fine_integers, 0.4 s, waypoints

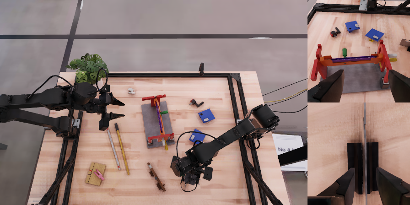R -198 -140 43, -24 8 -97, 30 95 0, 20. L 22 150 280, 6 -84 -54, -100 -7 0, 44. Camera -303 8 1029, 43 1 -90, 1 -100 -1
-19838,-14030,4290,-4392,-28513,-596,2037,2184,14986,28045,16802,-15624,9240,4442

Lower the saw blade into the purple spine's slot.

-19930,-14059,4140,-4380,-28519,-588,1697,2192,14986,28045,16817,-15633,9249,4165
